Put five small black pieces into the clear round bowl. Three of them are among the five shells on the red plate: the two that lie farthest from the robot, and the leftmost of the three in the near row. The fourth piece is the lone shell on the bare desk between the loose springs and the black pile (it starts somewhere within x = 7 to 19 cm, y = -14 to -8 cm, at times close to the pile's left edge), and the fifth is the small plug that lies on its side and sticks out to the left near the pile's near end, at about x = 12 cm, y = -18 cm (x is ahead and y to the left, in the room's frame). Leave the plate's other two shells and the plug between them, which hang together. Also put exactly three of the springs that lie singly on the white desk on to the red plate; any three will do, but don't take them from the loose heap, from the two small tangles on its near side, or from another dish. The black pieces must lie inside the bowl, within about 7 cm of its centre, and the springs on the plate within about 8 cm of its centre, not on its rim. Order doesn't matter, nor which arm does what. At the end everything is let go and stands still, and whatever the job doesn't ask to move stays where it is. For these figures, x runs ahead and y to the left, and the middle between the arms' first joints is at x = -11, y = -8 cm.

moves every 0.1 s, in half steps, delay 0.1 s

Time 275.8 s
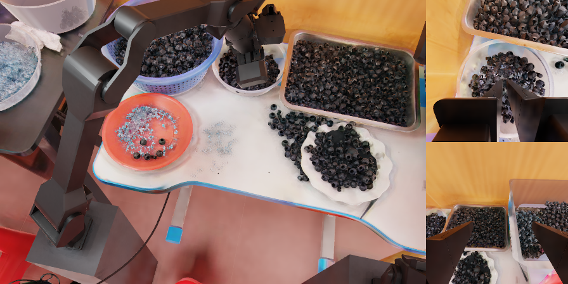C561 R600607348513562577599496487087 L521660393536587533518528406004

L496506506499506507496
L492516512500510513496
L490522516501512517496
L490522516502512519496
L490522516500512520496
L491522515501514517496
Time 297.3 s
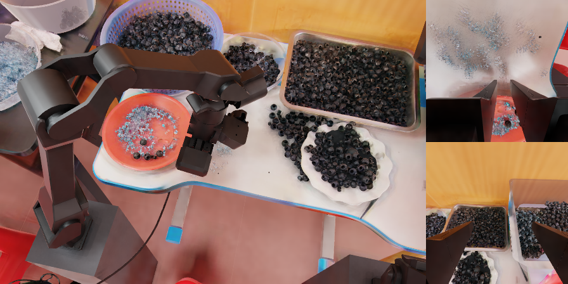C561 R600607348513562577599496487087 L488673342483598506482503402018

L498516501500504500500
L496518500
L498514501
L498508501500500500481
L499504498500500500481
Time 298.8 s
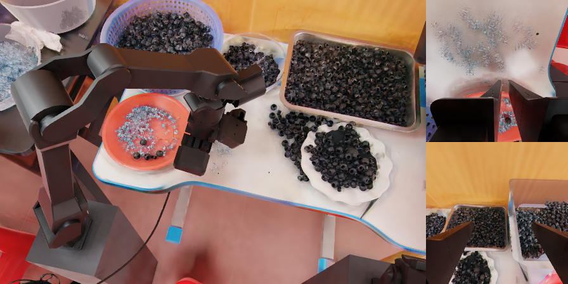C561 R600607348513562577599496487087 L487671342484599507485505401007

L496478502508462488493
L498486501505478491493
L500496500500492496493
hold
hold
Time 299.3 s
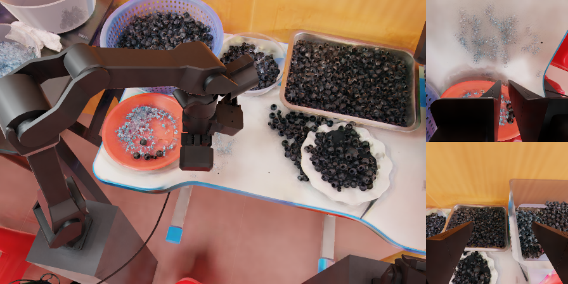C561 R600607348513562577599496487087 L487668342490599509506509401007

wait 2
L488500503503490497493
L480500505506480493493
L475500507505474491493
L475502507505474491493
L475504507505476491493
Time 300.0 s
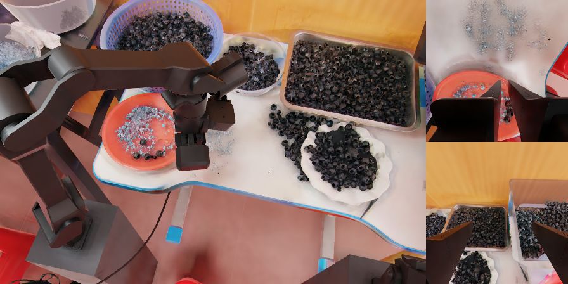C561 R600607348513562577599496487087 L483668342493599510519512403007

L477504508507474490493
L477504508506474489493
L476504509504474489493
L476506509505476491493
L477506506507474490493
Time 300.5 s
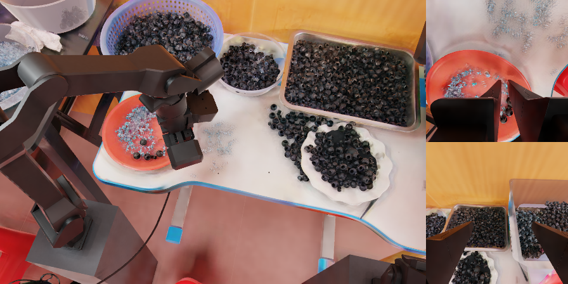C561 R600607348513562577599496487087 L477669344499599514541514410007

L477506506507474490493
L477506508505474491493
L477508508505476491493
L477508508506476489493
L477508508506474489493
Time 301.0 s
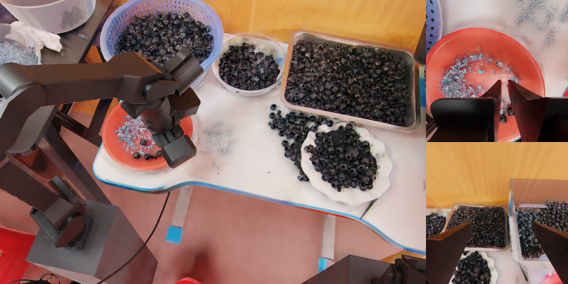C561 R600607348513562577599496487087 L472671345503598520561514422007

L477508508505474491493
L481510507505474491493
L483510506507474490493
L488508503504484494493
L491508504
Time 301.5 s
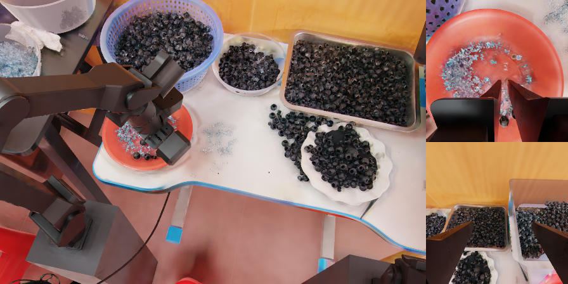C561 R600607348513562577599496487087 L467674346506597525577512437007

L495504503500500500517
L500500500500502500517
L497496497500500500515
L496490495
L490488493496500500500
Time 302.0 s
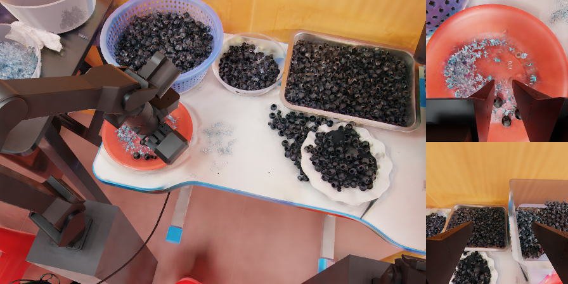C561 R600607348513562577599496487087 L466674346506596526578512438024

L484486490489500501500
L482486489486500502500
L482486490487500501500
L482486490488500503500
L484484490487502501500
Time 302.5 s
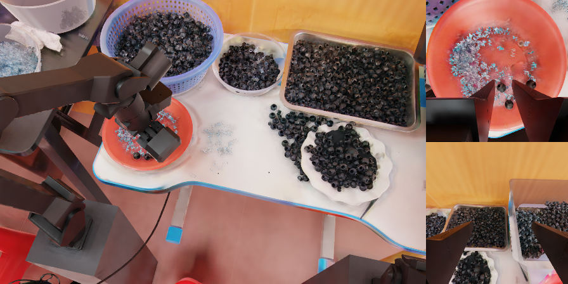C561 R600607348513562577599496487087 L462671344504599517578507438023

L487482491487502501500
L487480491487500501500
L493488494492500502500
L497496499
hold
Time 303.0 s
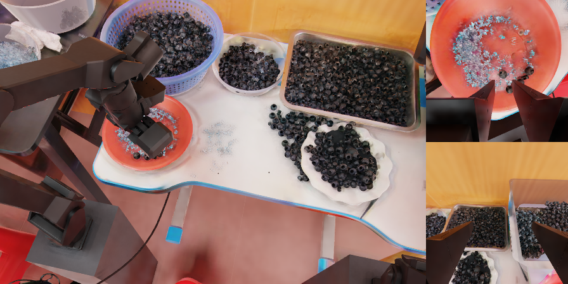C561 R600607348513562577599496487087 L459667342503600508577503437023

hold
hold
L503510501
L503520501
L502526499
L502526499
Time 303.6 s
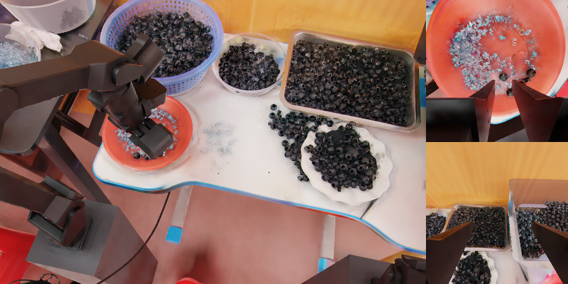C561 R600607348513562577599496487087 L459669342503600508577503436023

L501524502
L501522502
L501518502
L500514500
L500506500500498500476
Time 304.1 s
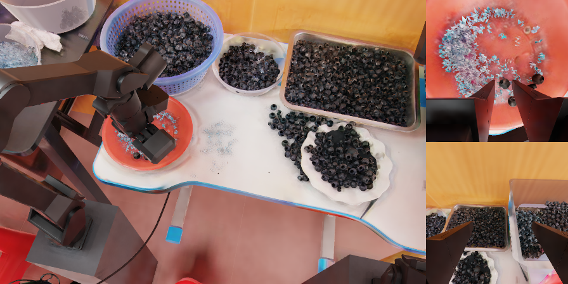C561 R600607348513562577599496487087 L460675343503600508577503436023

L499502498500500500476
L500500500500500500489
L499500498500500500490
L500500500500500500490
L500500500500500500490
L500494500
L501486497
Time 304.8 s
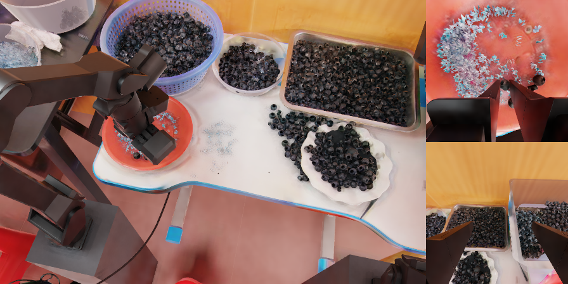C561 R600607348513562577599496487087 L460675342503600508577503437010

L504478498
L506476499
L508476498
L511476499
L513478499
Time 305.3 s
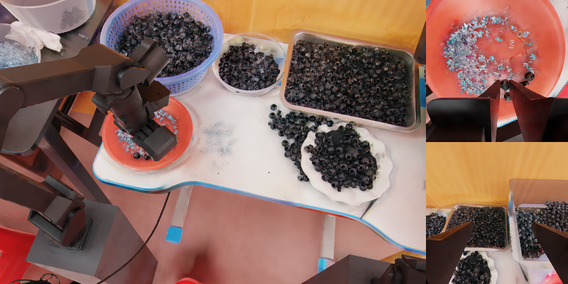C561 R600607348513562577599496487087 L461670342503600508577503436010

L514478498
L514478498
L517478499
L517480499
L517480499
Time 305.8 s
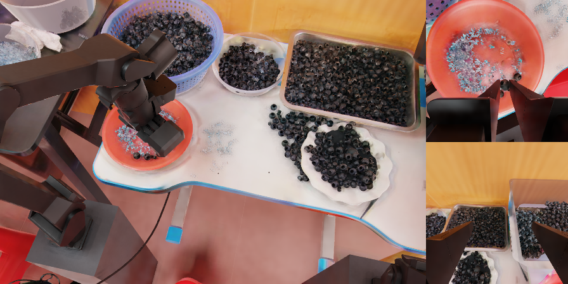C561 R600607348513562577599496487087 L465664342503600508577502436010

L517482499
L517482499
L517484499
L519482498
L511488499
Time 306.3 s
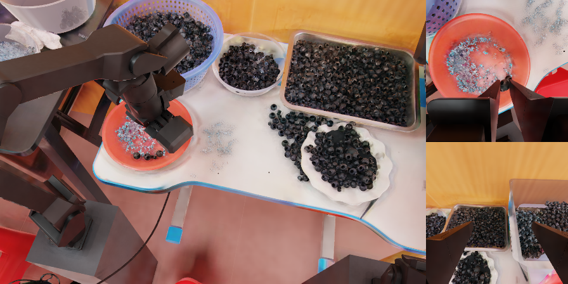C561 R600607348513562577599496487087 L470660341503600508577502436010

L504496498
hold
hold
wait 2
L509500509502504499490
L532494531505512496490
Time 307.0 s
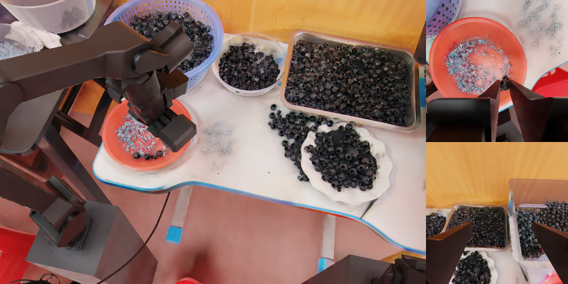C561 R600607348513562577599496487087 L471659341503600508577502436010

L564488563511524491490
L594486593518536487490
L617490611522546485490
L630496620526550486490
L636502622531552486490
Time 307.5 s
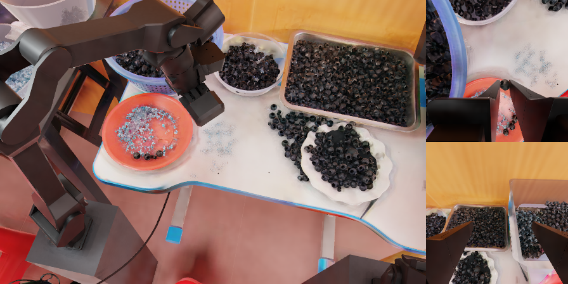C561 R600607348513562577599496487087 L490658362515597518557506418010

L631510618532550488490
L621514605530546488490
L604516587527540492490
L578514565523530494490
L548510537514518496490
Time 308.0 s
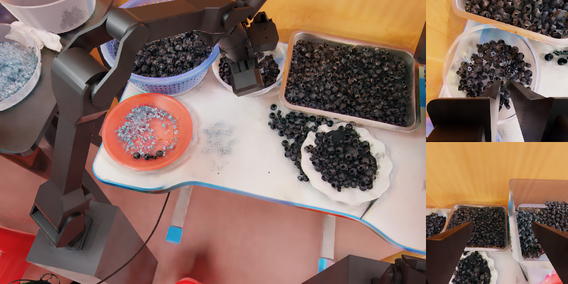C561 R600607348513562577599496487087 L519662389534589531523524406010

L518504516505506497490
L505500502
hold
hold
hold
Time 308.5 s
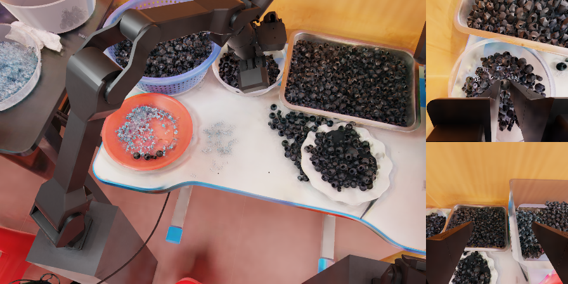C561 R600607348513562577599496487087 L523664392537587533518528406010

L501506506496500502490
L501514513494502505490
L502518514492502506490
L502518514494500505490
L503520512493500503490
L502522508491502504490
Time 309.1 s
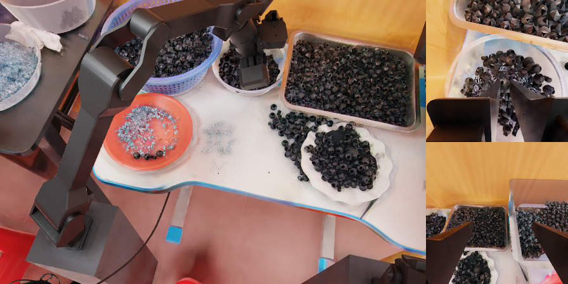C561 R600607348513562577599496487087 L523667395534590528517524404010

L501520506492502506490
L501518506492500506490
L503516505
L502514504
L501508502500500500514
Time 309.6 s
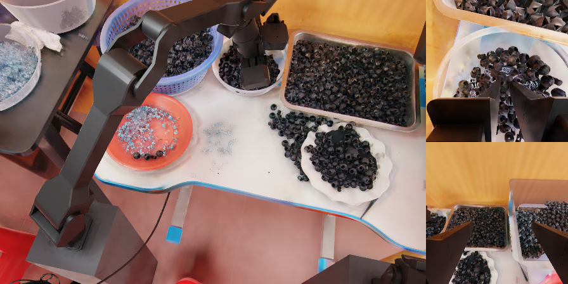C561 R600607348513562577599496487087 L524671396530593522515518403010

L498502501500500500509
L499494498500500500508
L501486497500500500495
L502480495501496497500
L504476494502492495500
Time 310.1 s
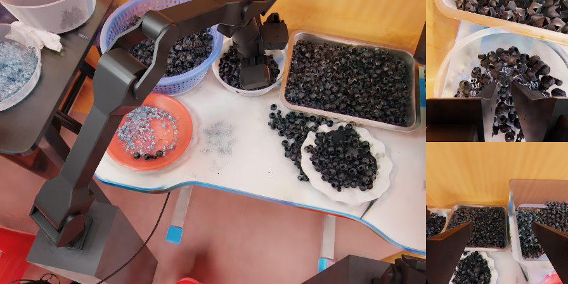C561 R600607348513562577599496487087 L524670396531592523516519403017

L504476494503490492500
L506476493503492492500
L507478490504492494500
L508476488504490494500
L507480486502490495500
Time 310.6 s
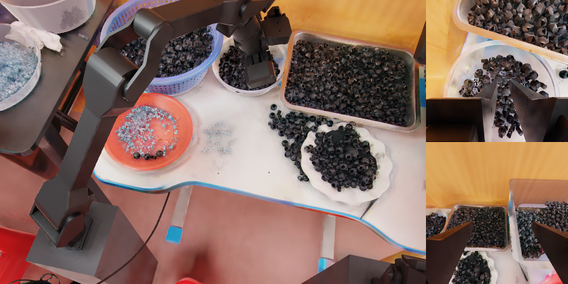C561 R600607348513562577599496487087 L525665394534590527524520405017

L507480486501490493500
L508480488503490492500
L509482485503490492500
L505488491503494497500
hold
